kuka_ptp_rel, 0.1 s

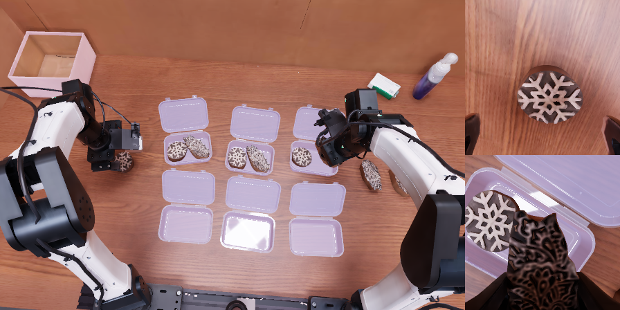R joints 5 106 75 -44 -4 -24, 394 -205 91, 24 9 -97, 49 -87 4, 43. L joints 22 112 81 -55 5 102, 351 376 75, 8 -6 -99, -98 -17 -7, 85. Camera 44 42 803, 41 2 -91, 8 -100 1

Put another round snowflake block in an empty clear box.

R: PTP_REL {A1 0.01, A2 1.03, A3 -0.03, A4 0.48, A5 -0.01, A6 -0.10}
R: GRIP(0.0)
L: PTP_REL {A1 0.04, A2 1.11, A3 -0.05, A4 0.37, A5 -0.42, A6 -0.01}
L: GRIP(85.8)
